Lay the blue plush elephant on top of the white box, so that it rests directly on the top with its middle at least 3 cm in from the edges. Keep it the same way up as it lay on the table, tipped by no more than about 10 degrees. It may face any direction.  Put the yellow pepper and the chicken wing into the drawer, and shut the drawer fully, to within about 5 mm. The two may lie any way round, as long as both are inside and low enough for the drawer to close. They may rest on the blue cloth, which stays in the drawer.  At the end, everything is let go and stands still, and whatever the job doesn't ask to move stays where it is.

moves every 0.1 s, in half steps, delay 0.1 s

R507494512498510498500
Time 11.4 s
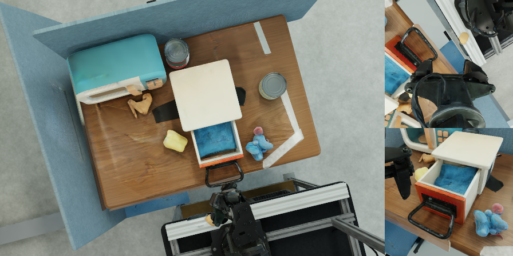C587 R516736216487599489465485407051

R515492525496520494500
R530494541498542494500
R542502546496560492500
R552510548496578492500
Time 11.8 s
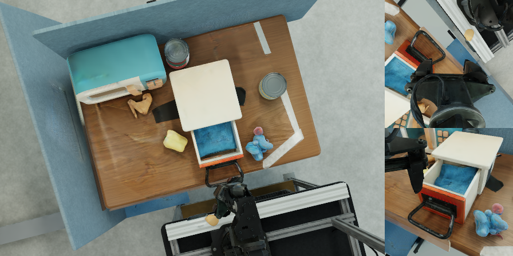C587 R520734221487599491449486415051

R556516548496586492500
R556520546494590494500
R554522544496590494500
R552528542496590496500
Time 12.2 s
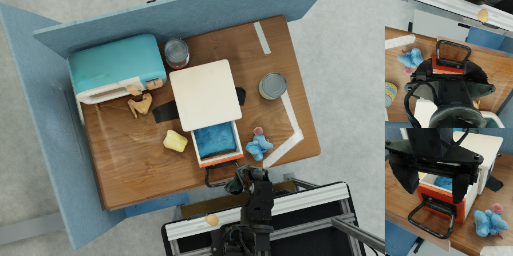C587 R531736231488599499406488467051

R550530540496588498500
R548536540494590500500
R546542540494590502500
R538548538494580502500
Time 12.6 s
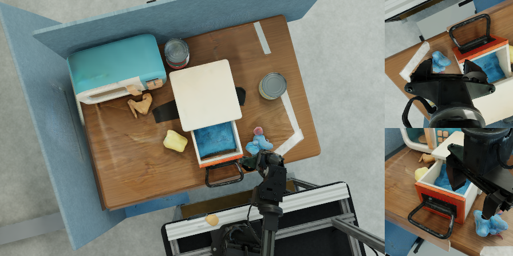C587 R539742240488599506406487531051

R532552537496574504500
R521550531498560504500
R513544527500548506500
R503536514498524504500
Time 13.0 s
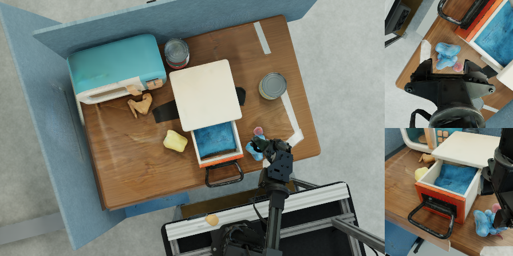C587 R543750247489599511427484567051

R496530502496506502500
R494520498
R498512498
R500508496
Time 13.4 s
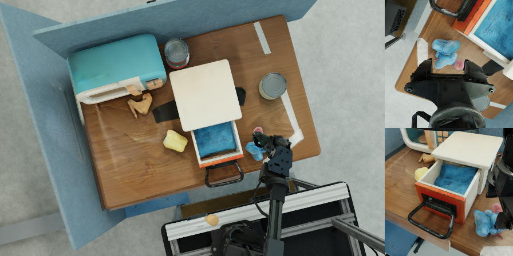C587 R543752248490599512429484568051

R500508496
R502508496
R500508498
R500504498
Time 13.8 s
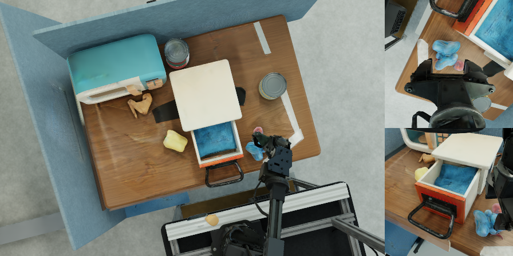C587 R543753248489599511429484569051

hold
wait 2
R504516498498500500500
R510532492496500502500
R502540496
